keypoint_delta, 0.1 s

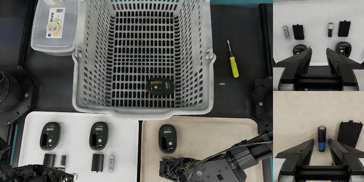R 119 780 -51, 1 100 2, -100 1 9, 25. L -224 627 -64, 0 100 -1, -100 1 9, 25. Camera 797, -3 97 24, 100 3 0

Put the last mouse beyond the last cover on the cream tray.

R498493498504500499495500500 L500500500495500501504501500
